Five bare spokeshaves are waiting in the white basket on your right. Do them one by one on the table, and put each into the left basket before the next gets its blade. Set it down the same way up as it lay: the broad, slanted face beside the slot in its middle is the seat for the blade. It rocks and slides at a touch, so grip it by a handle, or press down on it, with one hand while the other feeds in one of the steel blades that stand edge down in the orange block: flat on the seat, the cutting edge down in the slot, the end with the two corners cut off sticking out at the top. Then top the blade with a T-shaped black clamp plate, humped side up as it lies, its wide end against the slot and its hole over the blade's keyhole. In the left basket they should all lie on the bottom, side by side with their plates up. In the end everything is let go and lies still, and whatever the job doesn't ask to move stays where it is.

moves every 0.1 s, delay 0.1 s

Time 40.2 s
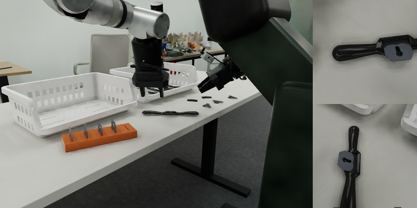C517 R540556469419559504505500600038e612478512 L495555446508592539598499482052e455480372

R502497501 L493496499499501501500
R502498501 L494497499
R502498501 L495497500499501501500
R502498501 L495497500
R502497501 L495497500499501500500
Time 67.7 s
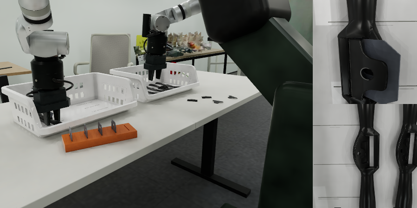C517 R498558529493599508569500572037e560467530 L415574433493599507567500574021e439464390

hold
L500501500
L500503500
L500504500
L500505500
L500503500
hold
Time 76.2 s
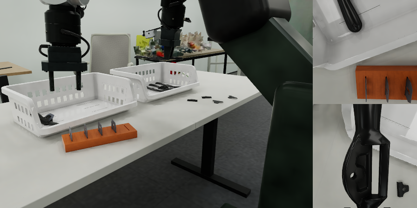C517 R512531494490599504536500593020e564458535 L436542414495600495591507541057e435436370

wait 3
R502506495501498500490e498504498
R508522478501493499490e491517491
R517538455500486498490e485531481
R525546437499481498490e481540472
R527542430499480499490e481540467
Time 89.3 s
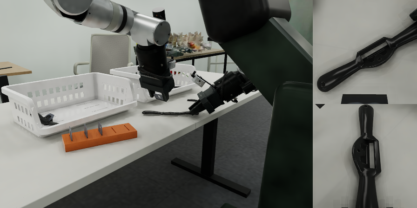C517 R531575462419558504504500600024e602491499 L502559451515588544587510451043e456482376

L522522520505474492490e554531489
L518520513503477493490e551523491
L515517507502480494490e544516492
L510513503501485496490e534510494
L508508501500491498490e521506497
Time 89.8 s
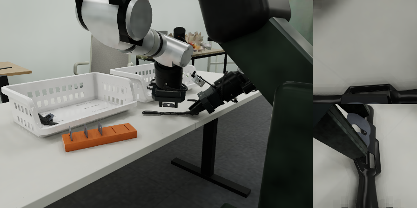C517 R531575462419558504504500600024e602491499 L511569459504583555599502490043e479495372

L504503501500496499490e509502499
L501501500
hold
hold
hold
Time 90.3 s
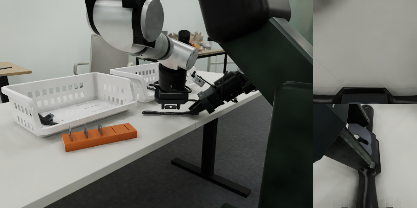C517 R531575462419558504504500600024e602491499 L512570460502583556600501496043e484496371

L500502499
L500503498
L499504498
L499504498
L499504497
L500503497
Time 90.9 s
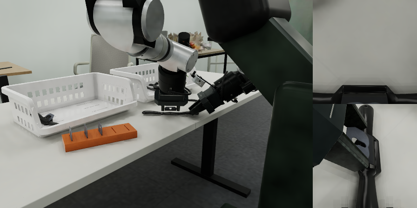C517 R531575462419558504504500600024e602491499 L512572459502583556600501496043e484496371

L500503497
L500503498
L499503498
L499502498
L500502499
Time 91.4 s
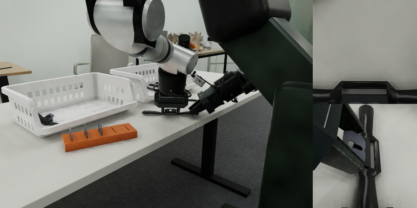C517 R531575462419558504504500600024e602491499 L512573458502583556600501496043e484496370

L500502499
hold
L500501499
hold
L500502499
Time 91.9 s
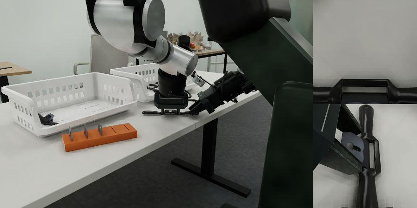C517 R531575462419558504504500600024e602491499 L512574457502583556600501496043e484496370

L500502499
L500500500
hold
hold
hold
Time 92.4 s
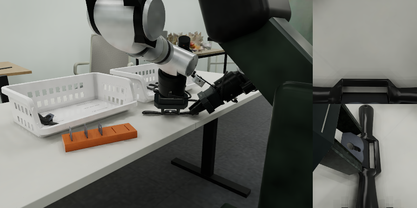C517 R531575462419558504504500600024e602491499 L512574457502583556600501496043e485496370

L500501501
L500502503
L500502502
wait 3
R500500500500500500516 L500500501501500500514
R500499500500500500516 L500500501500500500510
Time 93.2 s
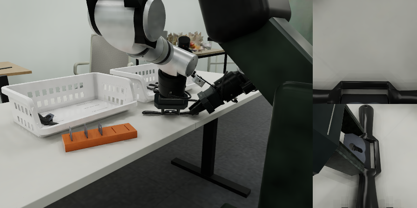C517 R531575462419558504504500600025e602491499 L512574458502583556600501496043e485496371

R500499500500500500514 L500499500500500500508
R500499500 L500498501
R502489501 L501487497
R503479501 L500477493
R509474507 L496472488
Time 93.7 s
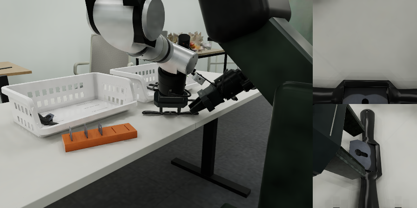C517 R531572461419558503504500600039e604490501 L511571457501583556600501496052e483495369

R515473513 L491471486
R519474517 L478468482494505500500
R519474516 L467466481488508501500
R518473516 L458463484488510503500
R518473516 L459462484488510503500
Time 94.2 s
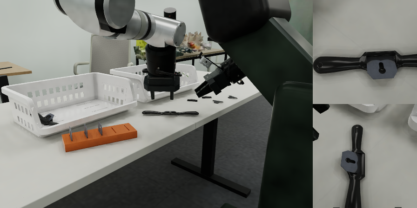C517 R538557468419558503504500600039e611480510 L500554447507590543599499487052e469487365

R512485510 L474476492493506503500
R505496504 L490491501
hold
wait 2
R501501502500501499500e501500500
R500502506499504498500e501500499
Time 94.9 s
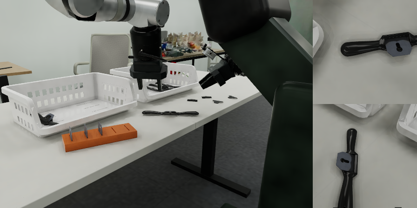C517 R541553470419558504505500600039e614475513 L494549445506593537598501482052e459481367

R498504512498508498500e501500499
R498507519496512497500e501501498
R498509523495516495500e502501498
R499510528494519494500e502501497
R500511529492521495500e503501496
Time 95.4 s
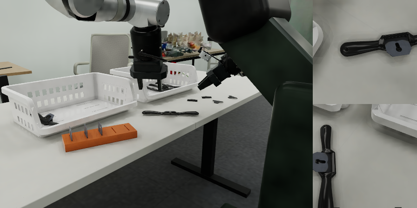C517 R541556479425565516525505597039e614475513 L494549445506593537598501482052e459482367

R504512532491524494500e503501496
R507512532490526493500e503501496
R509512531489528494500e503501495
R512512529489530494500e504501495
R516511526488530494500e504501495
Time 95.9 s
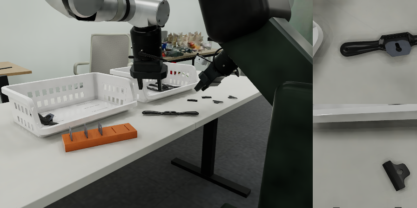C517 R545563495445577533566515573039e616475511 L494549445506593537598501482052e459482367

R517510521487530494500e505500495
R519509518487531494500e505500495
R518507513486531495500e504500495
R518505508486530495500e505500495
R517503504486528495500e505499495
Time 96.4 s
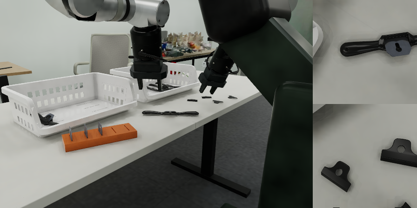C517 R556568504478591534597517517039e618475508 L494549445506593537598501482052e459482367

R515501499486527496500e505499495
R513499496486526497500e505499495
R511498494487524497500e505499496
R509496493488521497500e504499496
R506495492489519498500e504499496
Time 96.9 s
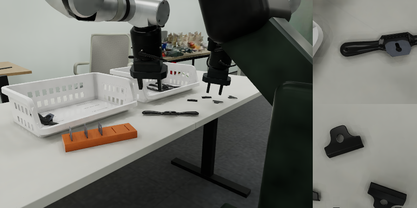C517 R562568502495598518596510473039e620475507 L494549445506593537598501482052e459482367

R504495492490517498500e504499497
R503495493491514498500e503499497
R501495494493511499500e503499498
R501496495495508500500e503499498
R500497497497504500500e502499499
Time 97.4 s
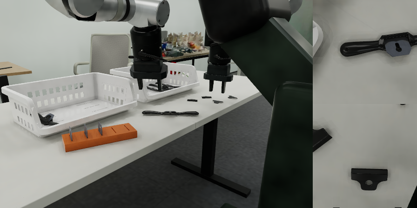C517 R563565499500600502586501449039e622474505 L494549445506593537598501482052e459482367

Re501500499
hold
hold
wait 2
R500512500e497505497
R500533500e491515491
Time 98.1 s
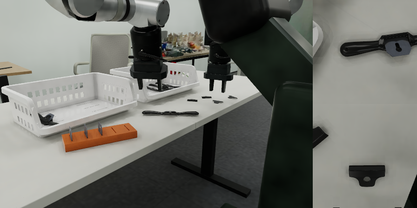C517 R563565498500600500585500447039e622475505 L494549445506593537598501482052e459482367

R500538499e489517490
R499520497e493510494
R498505499
hold
hold
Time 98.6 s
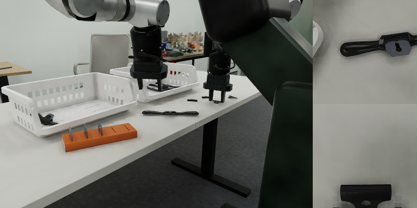C517 R563576498500600500585500447039e619479502 L494549445506593537598501482052e459482367

hold
R500502500
R500504500
R500503500
R499502500
hold
R500501500
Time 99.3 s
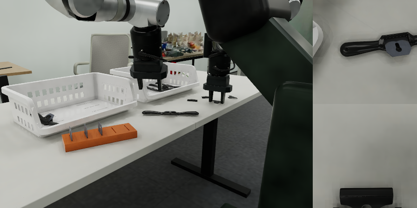C517 R563577498500600500585500447039e619480502 L494549445506593537598501482052e459482367

R500502501
R500502501
R500501500
R500501499
R500502499
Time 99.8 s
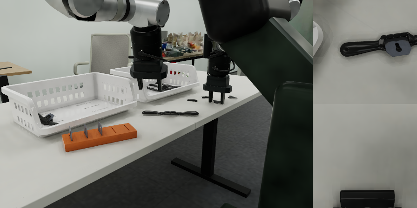C517 R563577498500600500585500447040e618480502 L494549445506593537598501482052e459482367

R500502500
R500500500
hold
R500499500
R500498500
hold
R502499501500500500495
R502500501500501500495
R502500500500501500492
R501500500500500500492
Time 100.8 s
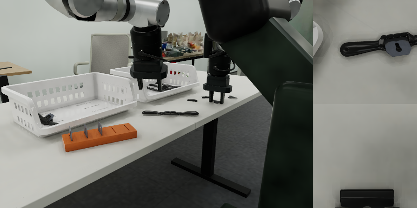C517 R563577498500600500585500447035e619480502 L494549445506593537598501482052e459482367

R500500500500500500492
R500500501500500500492
R500500501500500500492
R500500500500500500492
R500500500500500500492
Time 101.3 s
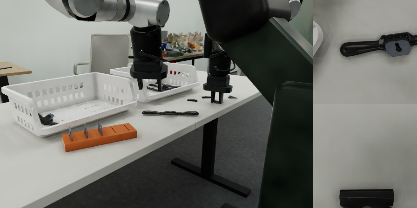C517 R564577498500600500585500447022e619480502 L494549445506593537598501482052e459482367

R500500501500500500495
R500487501500500500495
R500475500500500500506
R490469493493496500500
R480469485487492501500
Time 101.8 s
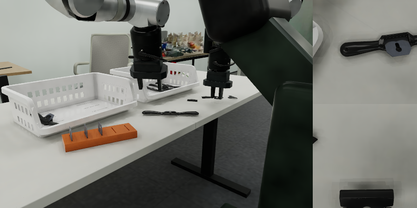C517 R563571496500600498585498448022e619478504 L494549445506593537598501482052e459482367

R468468484486490503500
R466468481485489502500
R477481490492494502500
R489493500
hold
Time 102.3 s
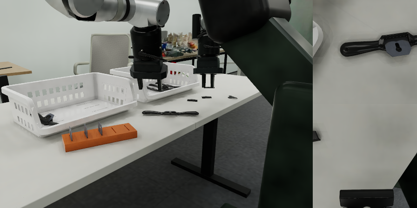C517 R551558489500597477592491461022e613477512 L494549445506593537598501482052e459482367

hold
hold
R497503498499499500500e497503499
R485509493496497501500e487512497
R470516484491495503500e474523493
R455519475488492505500e462529490
